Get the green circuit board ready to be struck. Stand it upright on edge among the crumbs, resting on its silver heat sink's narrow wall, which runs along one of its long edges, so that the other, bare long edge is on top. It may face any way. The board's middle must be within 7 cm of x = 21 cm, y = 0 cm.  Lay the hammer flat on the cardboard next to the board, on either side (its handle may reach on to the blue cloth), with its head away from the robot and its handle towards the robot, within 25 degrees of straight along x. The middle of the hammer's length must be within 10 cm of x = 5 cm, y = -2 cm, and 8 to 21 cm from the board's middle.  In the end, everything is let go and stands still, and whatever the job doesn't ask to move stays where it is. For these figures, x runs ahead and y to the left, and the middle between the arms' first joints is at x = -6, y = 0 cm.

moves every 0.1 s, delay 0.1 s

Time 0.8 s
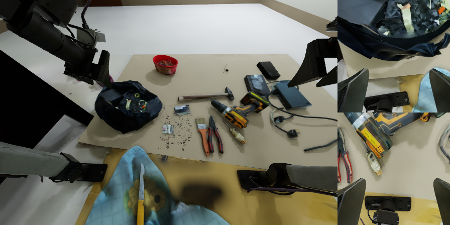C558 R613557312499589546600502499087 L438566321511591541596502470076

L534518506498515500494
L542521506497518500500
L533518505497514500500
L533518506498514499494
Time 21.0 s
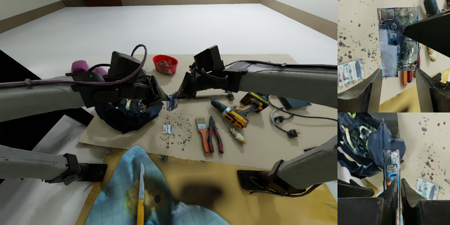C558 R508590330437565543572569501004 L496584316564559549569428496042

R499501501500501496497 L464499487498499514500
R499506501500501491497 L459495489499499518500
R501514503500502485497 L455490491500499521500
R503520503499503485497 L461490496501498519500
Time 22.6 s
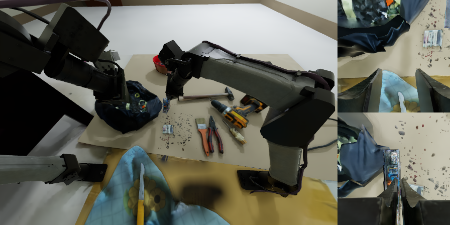C558 R500596332476587543596527499004 L457573306517587547598483494042

R522551496497503473497 L462494495499498519500
R524545494497503477497 L471496496499498514500
R521539498498503482497 L478499498499499511500
R519531500500503486497 L483500499499499509500
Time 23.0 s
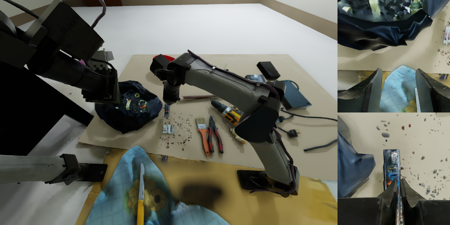C558 R501607331491591540599511498004 L451572304509588546600493494042

R516528501501503488497 L486499500499498508500
R515531501500502489497 L487499500500498507500
R513528501500502490497 L488498501500498506500
R511528502501502491497 L491500501500498505500
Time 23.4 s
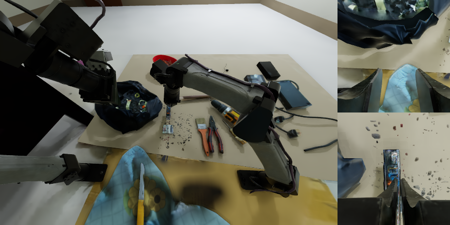C558 R503610331495592539600507497004 L449571304506588547600496495042

R510528503501502492497 L494500501499499504500
R511530502501502492497 L497502501499500503500
R510529502501502492497 L499503501
R510524503501502492497 L500504501
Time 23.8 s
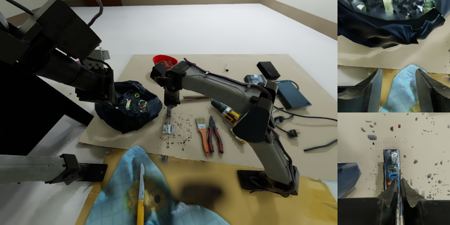C558 R503614330496592538600505497004 L447571304503588547600499495042

R509520504502502493497 L501503500
R509521503502502493497 L501502500
R509521503502502493497
R510521502501502493497
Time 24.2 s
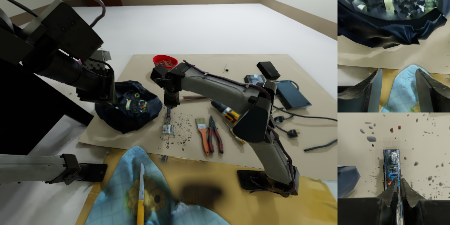C558 R503614331496592539600506497004 L447571304502589546600500495042

R510520502501502493497
R510519501501502493497
R511519501501502492497
R510516501501502493497
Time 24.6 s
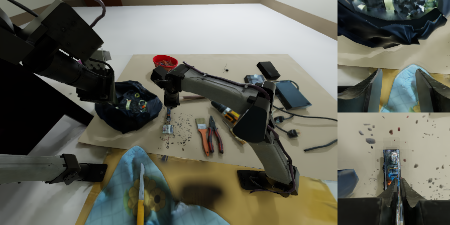C558 R504616331498592540600504497004 L447571304502589546600500495042

R507511501501501495497
R504507500
R503504500
R503503500
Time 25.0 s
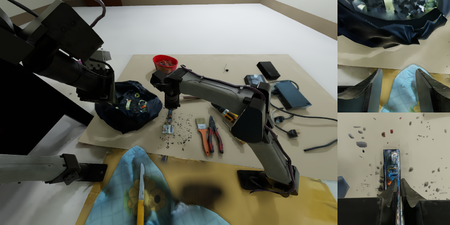C558 R505618331502591541600500496004 L447571304502589546600500495042

R503503501
R503503500
R502503500
R502503499
R502503499
R501503499
R501502499
R501502499
R501503499
R501503499
R501502499
R501503499
R501501499
R500499500500500500497
R500499500500500500523
R500499500500500500523
R500498500500500500518
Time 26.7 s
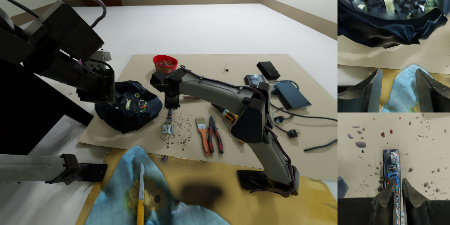C558 R505619331503591541600499496025 L447571304502589546600500495042

R498496501
R498496501
R498496501
R498495501
R498496501
R498496501
R500497501
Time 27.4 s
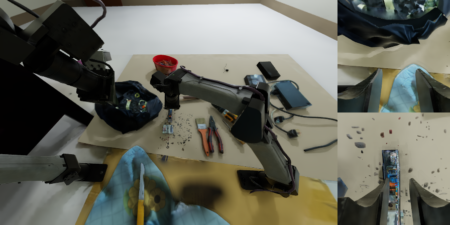C558 R505619331502591542600500496025 L447571304502589546600500495042

hold
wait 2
R500495497
R500490495
R503477491500501500500
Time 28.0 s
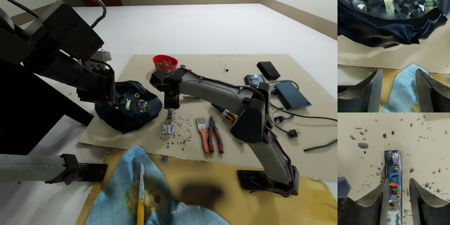C558 R504617332501591542600501496025 L447571304502589546600500495042

R508467487499502500500
R518453488499506502511
R526440491500509505511
R538428498501514508520
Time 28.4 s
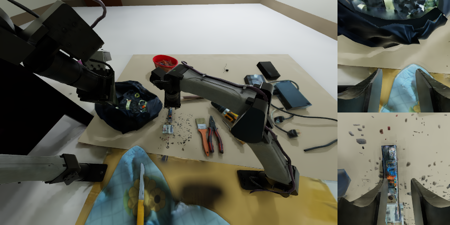C558 R507613329504592540600499492036 L447571304502589546600500495042

R532435500502512509514
R539437505501515510508
R541452502498515508508
R543462500496515508508
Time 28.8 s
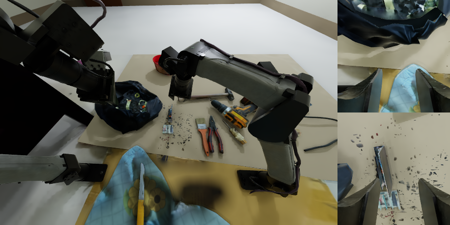C558 R517596334503590543597508477051 L447571304502589546600500495042

R540465499496514508506
R541469498496515508500
R541473498495516508500
R538479496495515507500
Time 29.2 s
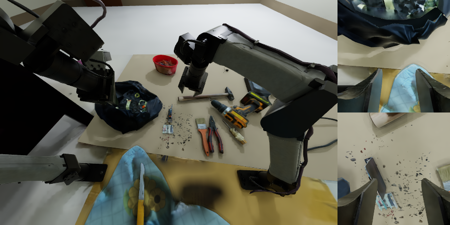C558 R530591338506591540591511461056 L447571304502589546600500495042

R540483498494515507500
R541484497494516507500
R538484496495515507500
R540483497496516507500
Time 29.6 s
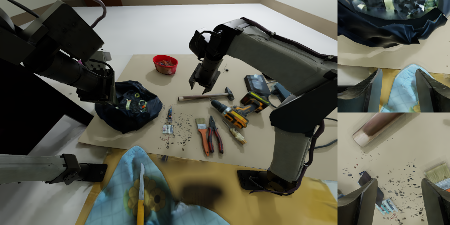C558 R544591343510593534582511444056 L447571304502589546600500495042

R540483497496516507500
R536483496497515507500
R538483497498516507500
R539484496498517507500
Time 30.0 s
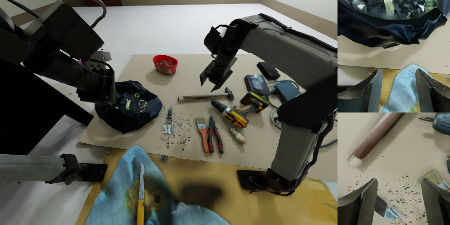C558 R557591347513595530571512430056 L447571304502589546600500495042

R535483496499516507500
R537483497500516507500
R537484497500517507500
R534484497500516507500
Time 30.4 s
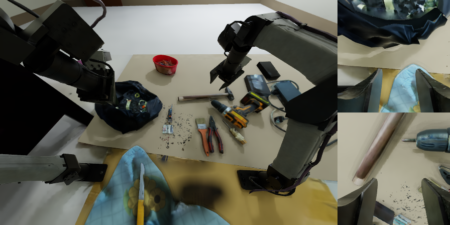C558 R570591350516595526556513418056 L447571304502589546600500495042

R535486499501516507500
R535489498500517507500
R532491498500515507500
R531498499500516506500
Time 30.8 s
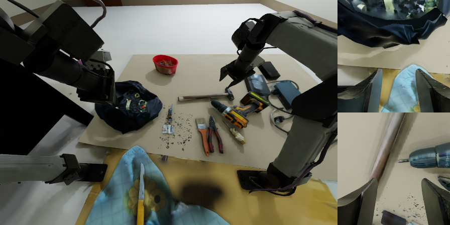C558 R584591353517596523539515409056 L447571304502589546600500495042

R530505499499515506500
R529510501499515505500
R518506501501511505500
R514508504501509505500
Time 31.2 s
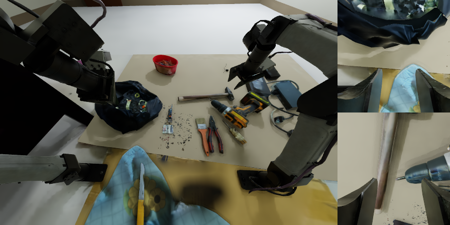C558 R595594353520596518524513404056 L447571304502589546600500495042

R511510504501508504500
R511511506501508504500
R511514505500507504500
R509514504499506504500
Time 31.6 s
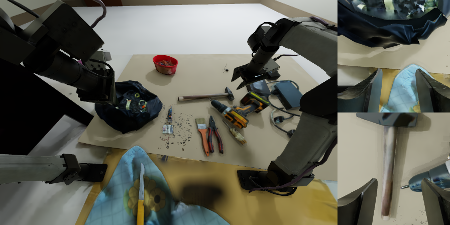C558 R600596355520596517516514402056 L447571304502589546600500495042

R506514503499505504500
R504512502499504504500
R503511502500504504500
R503511501499503504500
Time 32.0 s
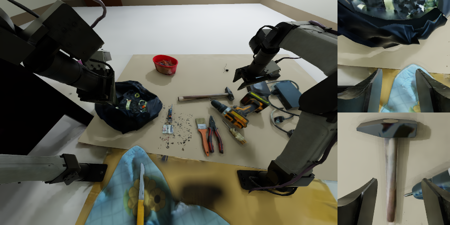C558 R603598356521597516511514402056 L447571304502589546600500495042

R503511501499503504500
R502510501499503504500
R500508501500502504500
R498506500500501503500
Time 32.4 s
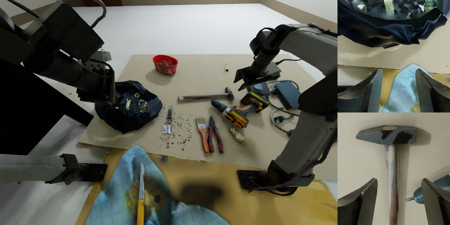C558 R605600356521597514508513401056 L447571304502589546600500495042

R496505500500501503500
R496505499500500503500
R496505498499500503500
R496505498499500503500
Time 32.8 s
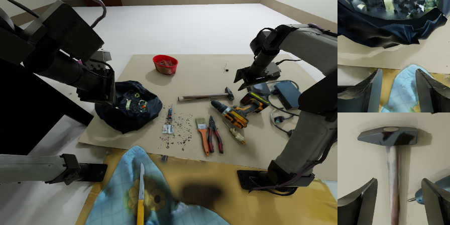C558 R605600356521597515508513401056 L447571304502589546600500495042

R497503499500500503500
R497502499
hold
R500497501
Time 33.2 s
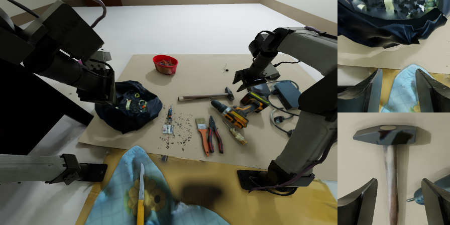C558 R604602356518597513508512401056 L447571304502589546600500495042

R501496501
R501496500
R501496500
R500497500
R500497500
R500497500
R500497500
R497499502500500502500
R493502505499499504500
R485508511498498509500
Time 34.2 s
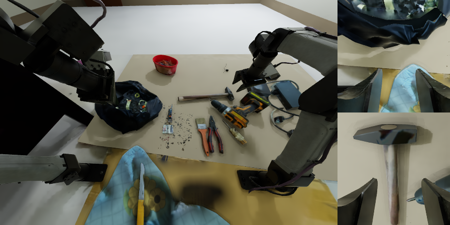C558 R604602356517598514507513401056 L447571304502589546600500495042

R479514518497498512500
R477527515493497513500
R476537508489497513500
R481542498488498510500
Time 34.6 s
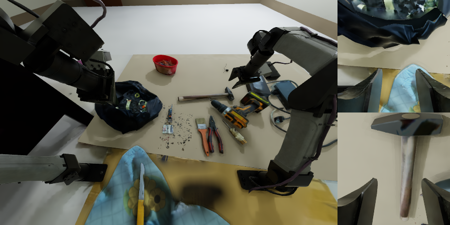C558 R599606364507598516507516402056 L447571304502589546600500495042

R487542495489498507500
R491531493491499504500
R493533495492499502500
R495536496492499501500
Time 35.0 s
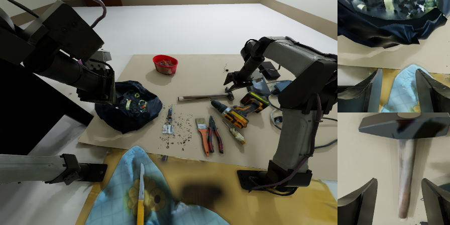C558 R597612364502599511507510401056 L447571304502589546600500495042

R496539496492499501500
R496535496493499501500
R496531496493499501500
R495527497494499501500
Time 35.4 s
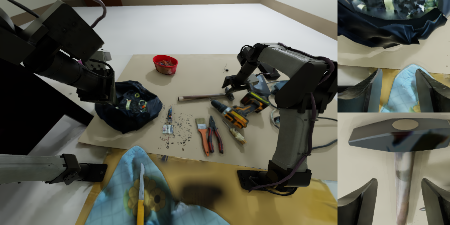C558 R597619363502600507507507400056 L447571304502589546600500495042

R496527497494499501500
R496526498495499501500
R496524497495499501500
R495524497494499501500
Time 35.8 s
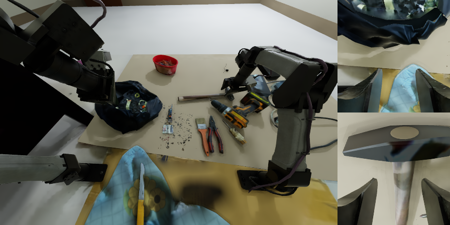C558 R597622364502600505507505400056 L447571304502589546600500495042

R495526495494499501500
R495525495494499501500
R496519496495499501500
R496516496495499501500
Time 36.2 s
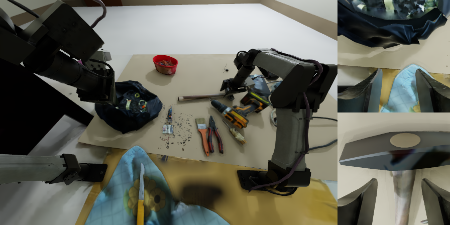C558 R597624364502600504507504400056 L447571304502589546600500495042

R496516496495499501500
R496515496496499501500
R496514496496499501500
R497511497497499501500
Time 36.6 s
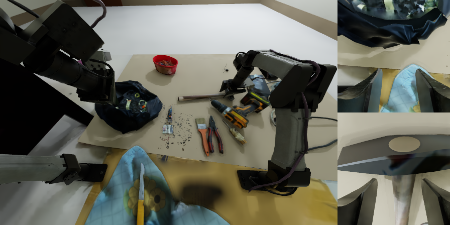C558 R597626363501600502507502400056 L447571304502589546600500495042

R498507498
R498502499
hold
hold
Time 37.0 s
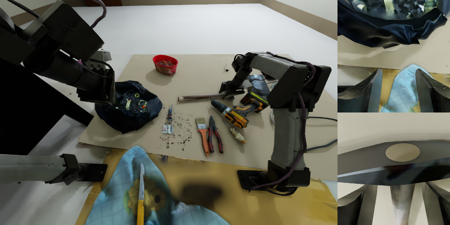C558 R596628363501600500507500400056 L447571304502589546600500495042

hold
R499500499499500499460
R499500499499500499460
R499500498499500499460
R500500501501500499472
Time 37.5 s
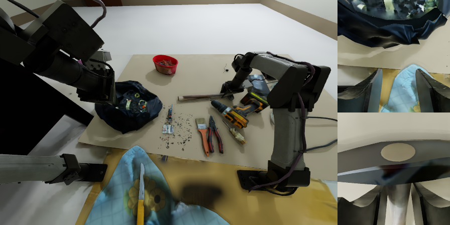C558 R596628362501600499508499400029 L447571304502589546600500495042

R499500501501500500472
R499500501501500500472
R499496501
R499492501503500500490
R499479501506500500490
R499467501508500500490
R499447502512500501490
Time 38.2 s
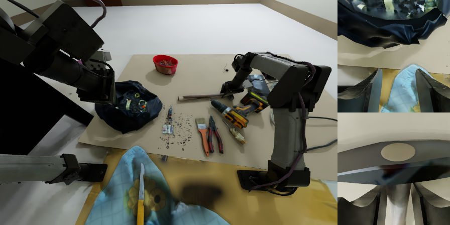C558 R596628362501600501508500400029 L447571304502589546600500495042

R499428502516500501490
R500429503515500501490
R500416507519500501490
R501427508517500501490
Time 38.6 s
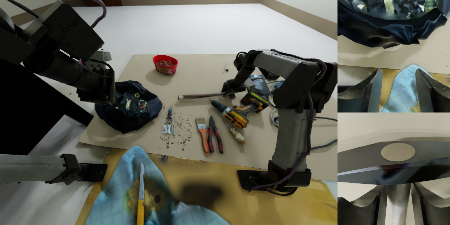C558 R596621362501600505508505400029 L447571304502589546600500495042

R501423506518500502490
R501427504517500502490
R501427504517500502490
R501434503516500502490
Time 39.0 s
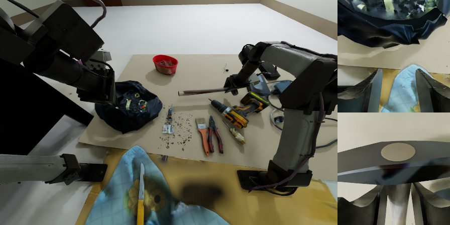C558 R596613363501599512508512401029 L447571304502589546600500495042

R500443502514500502490
R501450501512500502490
R501455501511500502490
R500456501510500502490
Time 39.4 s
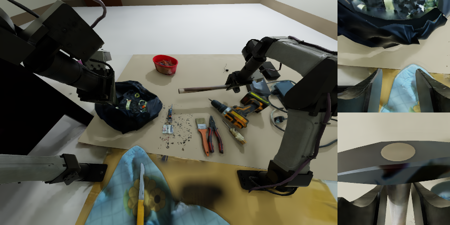C558 R596610363501599515508514401029 L447571304502589546600500495042

R500456501510500502490
R500457501510500502490
R500460501510500502490
R499468502508500502490
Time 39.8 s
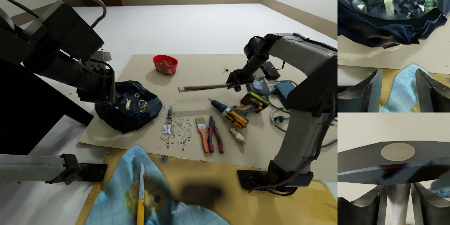C558 R596604363500598519508519402029 L447571304502589546600500495042

R500481501505500501490
R501495502
R502503502
R502504503
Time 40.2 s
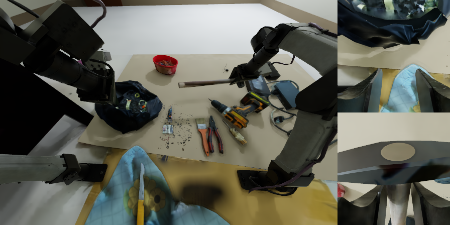C558 R595598362499597523508523403029 L447571304502589546600500495042

R502504504
R502504504
R501504503
R500503503
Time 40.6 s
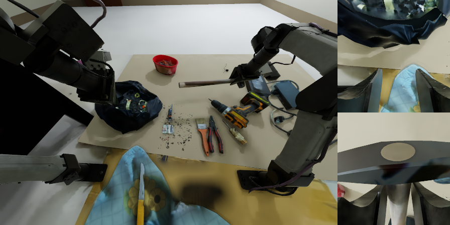C558 R596598362499597523507523403029 L447571304502589546600500495042

R500504503
R500503503
R500503503
R496503500500498500490
R491504497499495500490
R480504489497489499490
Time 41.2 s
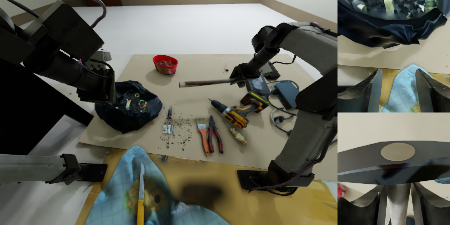C558 R596597362499597523508523403029 L447571304502589546600500495042

R471502482496484499490
R460502474495480499490
R454501467494477499490
R462501467494481500490
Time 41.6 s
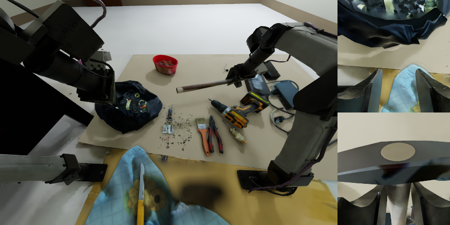C558 R586599360497598521525522406029 L447571304502589546600500495042

R465496465495481500490
R467491464497480500490
R472487467498483499490
R469485465499481500490
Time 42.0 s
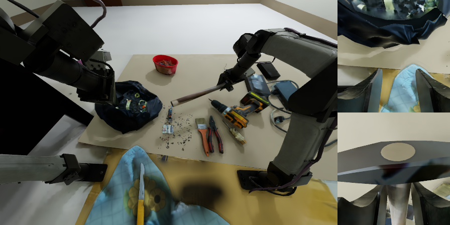C558 R576602354494599516542517411029 L447571304502589546600500495042

R465485464499480500490
R470487465499482500490
R467489465499481500490
R467489463499480501490
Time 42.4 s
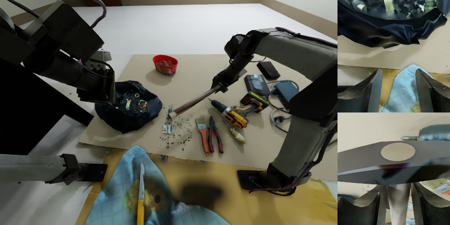C558 R565600348492599515558517420029 L447571304502589546600500495042

R472490466499482501490
R470490465499481501490
R468490464499480501490
R473491467499482500490
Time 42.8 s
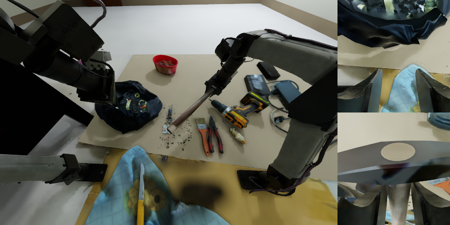C558 R555601341489599512572516432029 L447571304502589546600500495042

R470493465499481501490
R469495464499480501490
R474496467499483500490
R471498466499482500490
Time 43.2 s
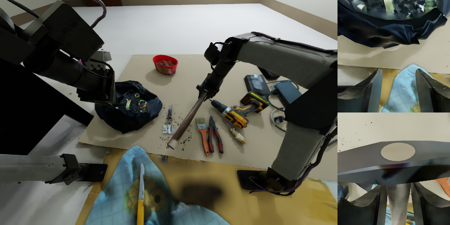C558 R544602334487599509584515447029 L447571304502589546600500495042

R470500466499481500490
R477501471499484500490
R476505471498483500490
R475510471498483499490
